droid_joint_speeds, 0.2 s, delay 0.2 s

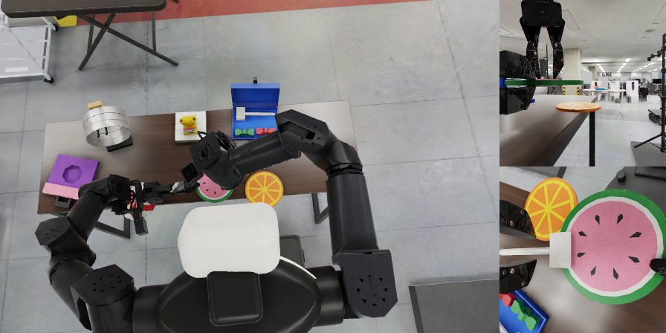R joints -92 -4 116 -99 -13 73 66, 404 -32 105, 6 -29 -95, 91 41 -7, 29. L joints -40 43 -69 -53 -87 -52 70, 358 124 90, 7 -100 0, -1 0 -100, 7. Camera 38 -32 1269, 30 -2 -95, -11 -99 -1

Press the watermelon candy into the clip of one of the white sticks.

[0.22, -0.18, -0.44, -0.13, -0.04, 0.68, -0.23, 0.58, 0.00, 0.00, 0.00, 0.00, 0.00, 0.00, 0.00, 1.00]
